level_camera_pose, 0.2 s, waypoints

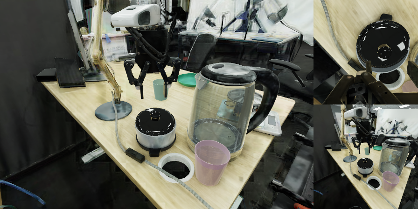R -11 195 400, 1 100 0, 99 0 12, 60. Camera 349, -1 49 87, 100 2 0
R497549350501600500599500512060

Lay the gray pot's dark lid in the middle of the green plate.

R497549350500600500599500512060
